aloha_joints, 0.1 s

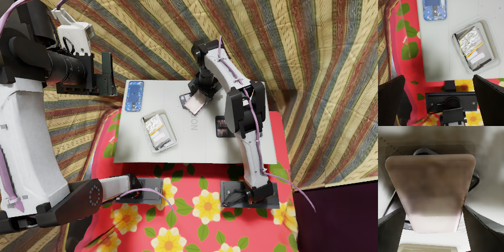R joints 23 143 127 -78 0 61, 404 -26 22, -6 -2 -100, -62 -78 5, 72. L joints 10 85 112 -88 5 11, 274 269 306, 47 -1 -88, -3 -100 -1, 87. Camera 43 0 714, 30 3 -95, 3 -100 -2
[0.175, 1.489, 1.946, -1.540, 0.094, 0.189, 1.00, 0.393, 2.494, 2.221, -1.358, -0.005, 1.065, 0.83]

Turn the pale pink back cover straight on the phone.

[0.175, 1.489, 1.946, -1.540, 0.094, 0.189, 1.00, 0.394, 2.431, 2.173, -1.335, -0.008, 1.302, 0.74]
